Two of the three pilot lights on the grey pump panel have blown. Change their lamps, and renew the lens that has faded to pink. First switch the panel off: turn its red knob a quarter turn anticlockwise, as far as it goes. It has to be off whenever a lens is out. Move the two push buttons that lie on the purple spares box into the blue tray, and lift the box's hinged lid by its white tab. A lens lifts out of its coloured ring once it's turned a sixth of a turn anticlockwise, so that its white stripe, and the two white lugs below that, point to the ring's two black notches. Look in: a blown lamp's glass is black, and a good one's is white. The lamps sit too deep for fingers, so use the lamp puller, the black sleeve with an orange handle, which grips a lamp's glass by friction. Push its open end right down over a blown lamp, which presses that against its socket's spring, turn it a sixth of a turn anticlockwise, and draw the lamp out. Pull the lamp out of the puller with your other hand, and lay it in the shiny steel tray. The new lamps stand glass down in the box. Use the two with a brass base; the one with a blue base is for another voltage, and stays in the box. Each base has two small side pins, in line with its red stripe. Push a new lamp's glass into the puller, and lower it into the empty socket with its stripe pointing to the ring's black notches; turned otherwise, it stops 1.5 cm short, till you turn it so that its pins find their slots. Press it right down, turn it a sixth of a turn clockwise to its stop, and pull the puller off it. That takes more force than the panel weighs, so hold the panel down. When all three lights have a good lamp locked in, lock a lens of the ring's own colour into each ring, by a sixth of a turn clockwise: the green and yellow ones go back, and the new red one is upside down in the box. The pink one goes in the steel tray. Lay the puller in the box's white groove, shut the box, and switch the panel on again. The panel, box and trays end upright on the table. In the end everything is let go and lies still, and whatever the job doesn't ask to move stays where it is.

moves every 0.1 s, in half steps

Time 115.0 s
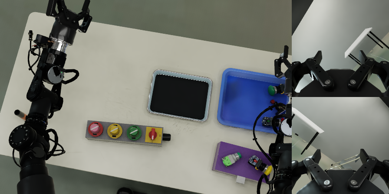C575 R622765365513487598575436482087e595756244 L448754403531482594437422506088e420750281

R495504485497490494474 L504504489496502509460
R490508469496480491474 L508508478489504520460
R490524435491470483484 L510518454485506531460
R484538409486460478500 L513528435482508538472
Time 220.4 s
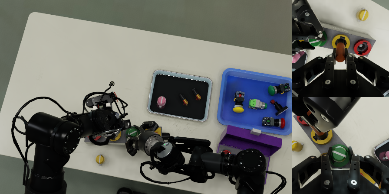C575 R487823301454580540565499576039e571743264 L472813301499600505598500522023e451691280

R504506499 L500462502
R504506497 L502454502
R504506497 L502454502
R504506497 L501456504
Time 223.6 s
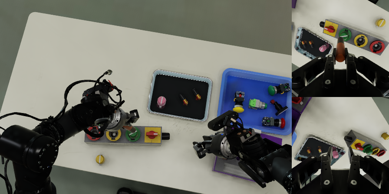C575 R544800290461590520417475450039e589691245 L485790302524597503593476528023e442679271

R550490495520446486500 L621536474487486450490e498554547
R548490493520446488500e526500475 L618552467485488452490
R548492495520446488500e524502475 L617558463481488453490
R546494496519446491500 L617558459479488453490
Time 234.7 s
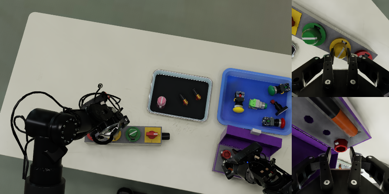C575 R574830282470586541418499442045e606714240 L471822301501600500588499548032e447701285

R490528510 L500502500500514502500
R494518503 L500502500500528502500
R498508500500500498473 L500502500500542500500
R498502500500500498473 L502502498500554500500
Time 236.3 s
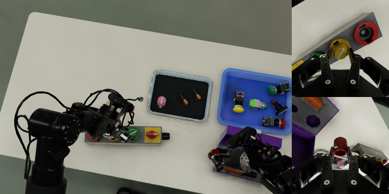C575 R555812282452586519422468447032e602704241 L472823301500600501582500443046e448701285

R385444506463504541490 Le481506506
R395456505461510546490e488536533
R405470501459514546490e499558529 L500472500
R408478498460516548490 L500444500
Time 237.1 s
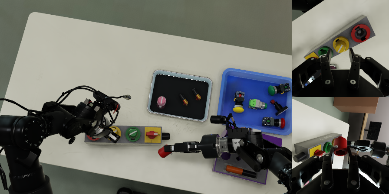C575 R515798283407536500464407496032e599730249 L468809297520598499579483441046e427693279

R420500494462526549490 L466444470499498439500e313510432
R418498494464526549490 L484446468499496435500
R415500493464528549490 L502452467501496435500
R413502493464528551490 L514456465501496437500
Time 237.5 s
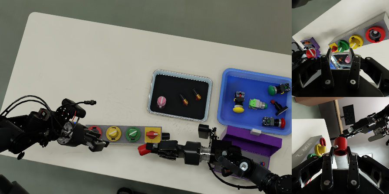C575 R498797284401503515501403523032e596752245 L467797289563578497561448439046e399697267

R417506492468528548490e451628442 L532462464500496445500
R424506495471530544490 L542472464501496451500
R448506495477522533490 L538486473502500465500e482542499
R467504496484514525490 L525502483500500480500e489538508
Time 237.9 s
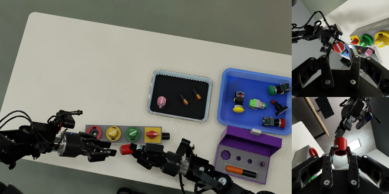C575 R486797284407482532529411536032e586772235 L475792282583555497542433439046e392704264

R486502501492508512490 L512506498500498490500
R495502497495504505490 L500508500
L497504507
L499502506
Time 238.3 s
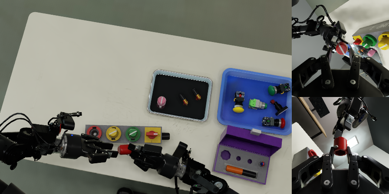C575 R485798283409478536536415538032e584776231 L476792281586551496539430440046e392707265

L499502506
L499500504
L498500502
hold
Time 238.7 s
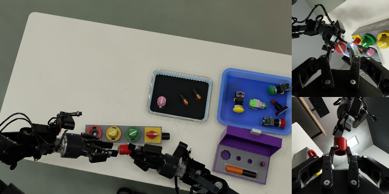C575 R485798284409478536536415538031e584776231 L476792282586552497540431440046e392707265

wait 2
L514510501
L531520503
L532520498
Re495514474 L526518495
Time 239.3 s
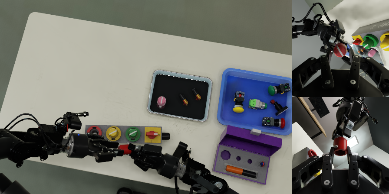C575 R485798283409478536535414538031e583776231 L481795283586552498540431440046e395709269

Re492518469 L516512497e501516508
L510506498e496514499
L502504500500500502474
L498502500500500502474
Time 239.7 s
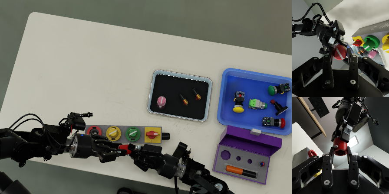C575 R485798283410478536536415538031e583778228 L483796282585552497540431439034e395711270

L500500500500500500483
L500500500500500500488
L500500500500500500488
L500500500500500500488
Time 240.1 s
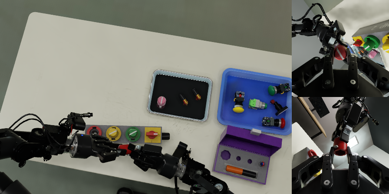C575 R485798283409478536536415538031e583778227 L483796282585552497540431439032e395711270

R500500500500500498516
R500500500500500498516
R500500500500500500512e497504492
Re495506493
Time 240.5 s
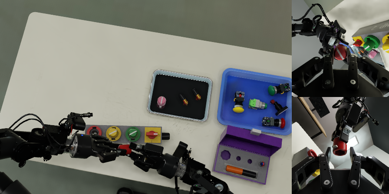C575 R485797284409478536536415538046e583778227 L483796282585552497540431439032e395711270

hold
hold
hold
R521504494501500496465 L477496510498500502490
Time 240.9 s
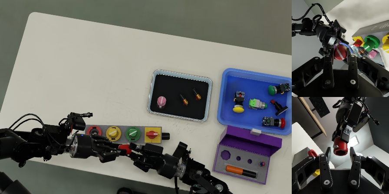C575 R485798283409479536535414538040e584778225 L482796282585552497540431439032e395710269

R544508486501502492465 L453492521499500506490
R580502492500504476477 L432502539498498521490
R602492500502506463494e596442446 L425512548496500533490
R626478514504508453500e605410449 L438536552496500547490
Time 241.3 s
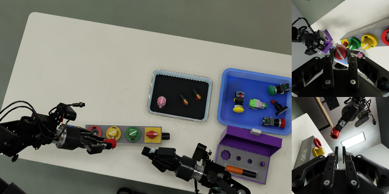C575 R498797282408493538522410537012e596771220 L470798287577564494549435442032e393706266

R640476520501508447500 L450558550494500556490e532492533
R641476526503502438500 L461556531490502559490e549494544
R637476530505500436500 L465550522490500559490
R632478533505500436500 L471526517493504560490
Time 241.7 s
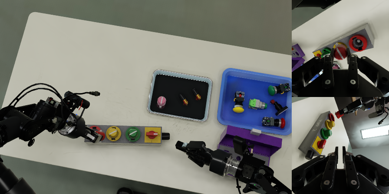C575 R529794287416535540480409537012e614744215 L459810296538592489576462448032e405703274

R628482536502498435500 L470508515495504562490
R625482539501494435500 L481490518497504562490
R623482539501490437500 L487480517497504563490
R622488543499488437500 L497502519500504555490
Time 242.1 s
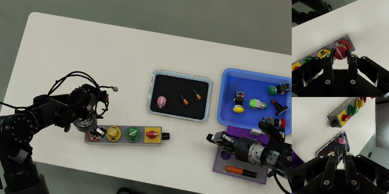C575 R555793293439572534439430537012e616729217 L454809299495599485587497450032e427697282

R620492546497488438500 L503528516501506549490
R616500546495486440500 L501542506500504533490
R616506546491484441500e475434574 L502548500500504520490
R617518550490484443500 L498530498498502511490e541522505
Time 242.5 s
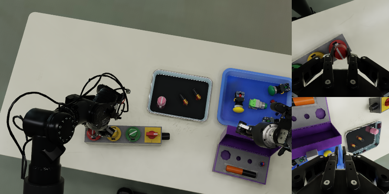C575 R580797300473594523412467533012e613721229 L454816300475596485585515449032e446702286

R616520556490482445500 L502512498e524506500
R582540540488484453500
R552550531487488462500
R522564518490492479500
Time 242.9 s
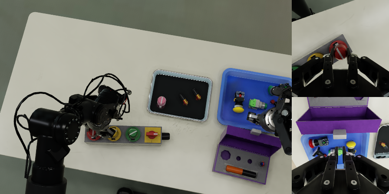C575 R597805308502599514403498525012e605719242 L454817300474595485584515448032e448703286

R504570513497496494500
R497546494e490500514
R494516481e496474503
R496482476
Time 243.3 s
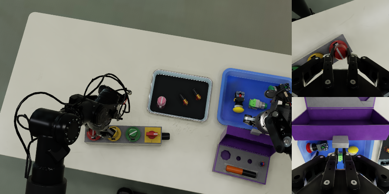C575 R597813307502599512403499525012e603720246 L454817300474595485584515448032e449703286

R492472467
R487472441
R482472422e523448445
R479488404e520452442
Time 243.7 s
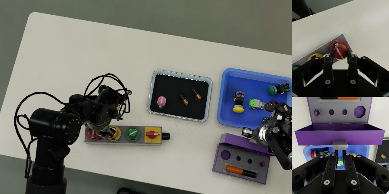C575 R593808293503599513403499525012e608712236 L454817300474595485584515448032e449703286

R476500403
R476526403
R477544407
R481564416e506504489
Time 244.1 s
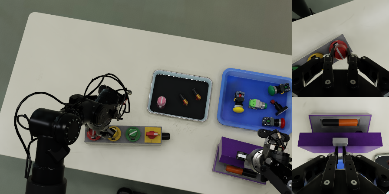C575 R588814275503599514403499525012e612710227 L454817300474595485584515448032e449703286

R483574426e498508511
R489556451
R490542469
R493532483
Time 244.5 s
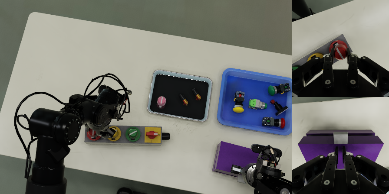C575 R587824267503599513403499525012e612712229 L454817300474595485584515448032e449703286

R495528483
R498516490e491498520
R499506496e491492516
R500484500
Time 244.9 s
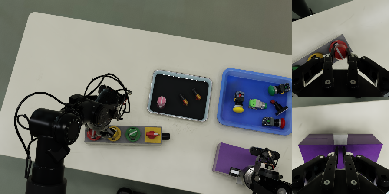C575 R586827265503599513403499525012e611712231 L454817300474595485584515448032e449703286

R500468500
R501462504
R501464504e494468491
R499478504e492476501
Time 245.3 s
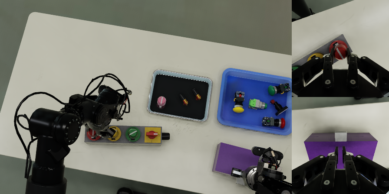C575 R586820264502599512403499525012e611707228 L454817300474595485584515448032e449703286

R499490508
R499498504
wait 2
L502504498
L502508498
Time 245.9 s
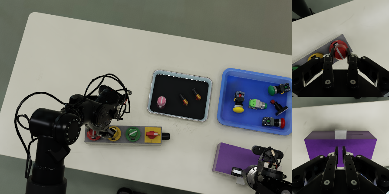C575 R586820265503599513403499525012e610706228 L454818300474595485584515448032e449703286

L502510498
L500508500
L502506500
L504506499
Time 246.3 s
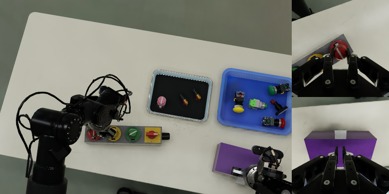C575 R586819265503599513403499525012e610706228 L454819300473595485584515448032e449704286

L504506499501498494490
L502508500500498490490
L497508496499498486490
L495510497499498482490
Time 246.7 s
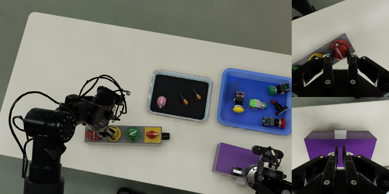C575 R586819265503599513403499525012e610706228 L455820300479597486585510448032e445704287

L496508499499498482490
L496508499499498482490
L498510498500498488490
L498510498499496494490
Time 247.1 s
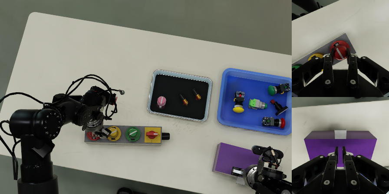C575 R586819265503599513403499524012e610706228 L454822300490598485585500448032e437705287

L500506498
L500500500500500500490
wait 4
L500502500500500500507
hold
